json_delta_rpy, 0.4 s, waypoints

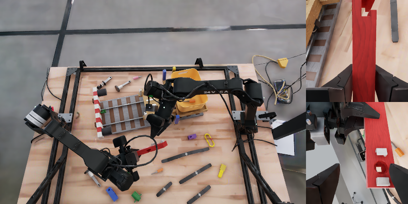R -84 -13 214, -75 37 -55, 42 -38 -82, 57. L -136 69 117, 44 -58 -69, -90 -33 -30, 20. Camera -315 -10 1017, 43 1 -90, -1 -100 -1

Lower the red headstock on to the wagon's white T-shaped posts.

{"right": {"position": {"x": -23.4, "y": -137.1, "z": 46.1}, "rotation": {"roll": 5.4, "pitch": -0.4, "yaw": -0.2}, "grip": 0.73}, "left": {"grip": 0.00}}
